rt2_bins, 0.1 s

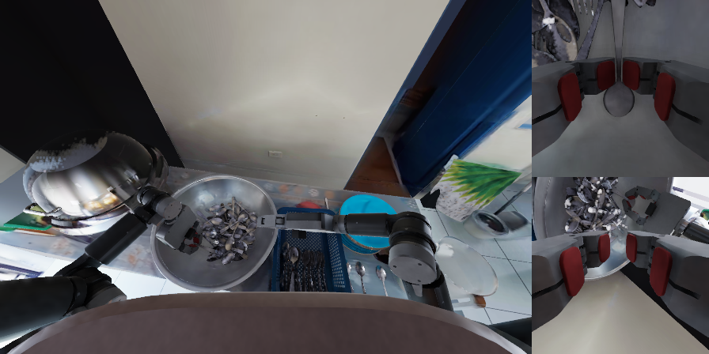R 361 9 292, 31 72 -62, -19 68 70, 29. L 375 333 16, -2 -6 -100, -94 35 0, 9. Base. Head 0 50. Camera 78 0 892, 63 0 -77, 0 -100 0

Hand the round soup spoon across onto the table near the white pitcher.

0 128 128 128 128 128 128 173 128 128 128 128 128 128 215 128 128 128 128 128
